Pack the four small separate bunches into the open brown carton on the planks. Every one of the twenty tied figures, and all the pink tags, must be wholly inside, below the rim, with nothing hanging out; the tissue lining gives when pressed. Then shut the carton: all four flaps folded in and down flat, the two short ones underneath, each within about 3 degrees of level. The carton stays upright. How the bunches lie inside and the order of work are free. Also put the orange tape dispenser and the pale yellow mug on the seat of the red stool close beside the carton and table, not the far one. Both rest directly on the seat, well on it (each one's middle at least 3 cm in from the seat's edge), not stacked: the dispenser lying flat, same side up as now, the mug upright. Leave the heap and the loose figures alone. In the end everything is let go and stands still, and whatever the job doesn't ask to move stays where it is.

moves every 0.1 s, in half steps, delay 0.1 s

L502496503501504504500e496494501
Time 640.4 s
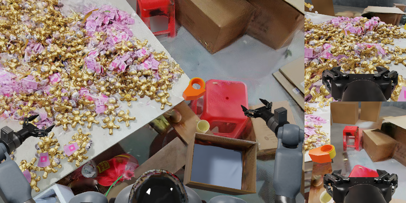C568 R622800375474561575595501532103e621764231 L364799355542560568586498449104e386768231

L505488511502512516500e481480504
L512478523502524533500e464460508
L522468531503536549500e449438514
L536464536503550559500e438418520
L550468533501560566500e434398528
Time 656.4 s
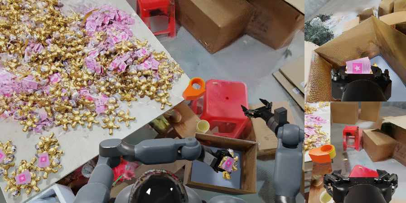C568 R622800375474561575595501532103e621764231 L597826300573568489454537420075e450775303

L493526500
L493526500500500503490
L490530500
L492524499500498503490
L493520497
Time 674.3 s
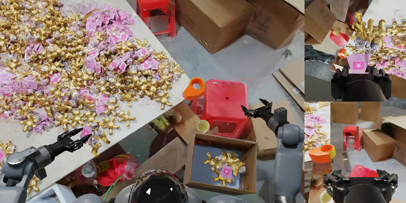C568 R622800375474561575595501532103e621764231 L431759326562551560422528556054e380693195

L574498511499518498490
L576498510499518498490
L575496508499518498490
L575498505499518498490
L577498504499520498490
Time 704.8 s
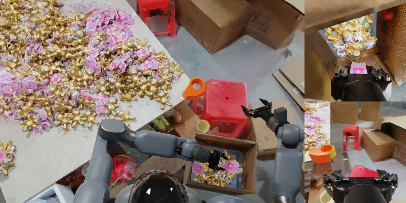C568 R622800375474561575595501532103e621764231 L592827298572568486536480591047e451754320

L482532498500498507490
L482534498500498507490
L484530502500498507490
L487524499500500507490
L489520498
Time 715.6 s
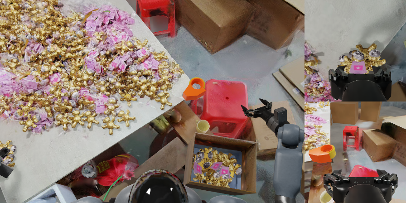C568 R622800375474561575595501532103e621764231 L307813308461589523450501413083e368710213

L483518500494498492500
L487514499497498495500e492486530
L494516502497500495500e492484530
L491514501495500496500
L494514502497500495500
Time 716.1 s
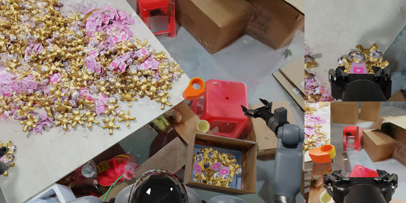C568 R622800375474561575595501532103e621764231 L305818308468593519450501413083e365708222

L495514503497500495500
L494516499497500495500
L497512502
L496508498499500498460
L499504498499500498460e498492511
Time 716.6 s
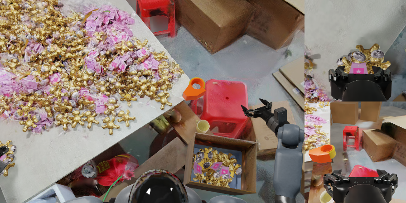C568 R622800375474561575595501532103e621764231 L303821309471594518450501413078e364708227

L502502499499500498460
L500498503498500501460
L501500504500500500460
L502500506500500500460
L501500502500500500460
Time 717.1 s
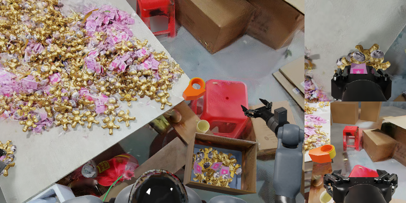C568 R622800375474561575595501532103e621764231 L304821309471594517450500413047e364707227

hold
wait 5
L500462500506494501490
L500424500511490505490
L500398503513488505490
L506392508515490504490
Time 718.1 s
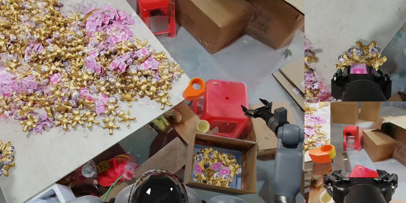C568 R622800375474561575595501532103e621764231 L303811308468593519455503411047e366707221

L506386508518490504490
L505388504515490504490e519482452
L515388507515492504490e518476460
L521388505512494503490
L540396501512498499490
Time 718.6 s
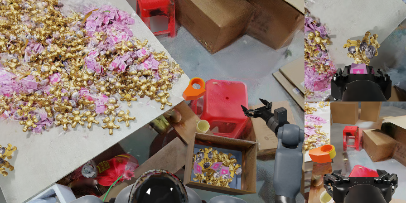C568 R622800375474561575595501532103e621764231 L304783309463589528463513408047e370704208

L556400506513502498490
L561414506510502497490
L563426506509504496490e519472472
L537458503506502498490e513474483
L508486497
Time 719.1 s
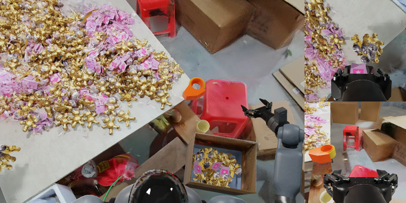C568 R622800375474561575595501532103e621764231 L318761310466587536464523410047e375701200

hold
hold
hold
hold
hold
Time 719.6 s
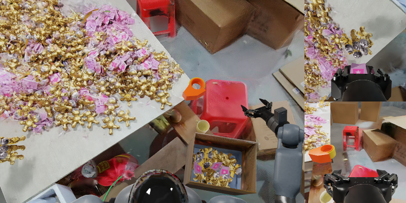C568 R622800375474561575595501532103e621764231 L318761310465586536464523410047e376700199

hold
hold
hold
hold
hold
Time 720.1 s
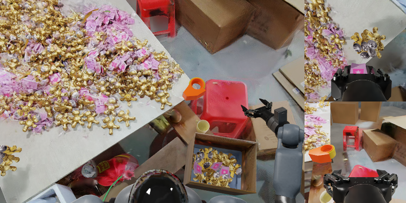C568 R622800375474561575595501532103e621764231 L318761310465587536464523410047e376700199

hold
hold
hold
hold
hold
